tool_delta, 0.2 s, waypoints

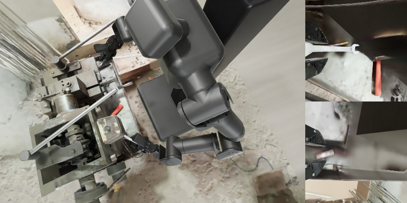R -354 1124 569, -56 80 -22, -50 -12 86, 30. L -119 1108 32, -60 75 28, 52 10 85, 30. Camera 1164, 0 97 24, 100 0 0

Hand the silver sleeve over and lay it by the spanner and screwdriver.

R499499511498499503501 L500500500500500500499
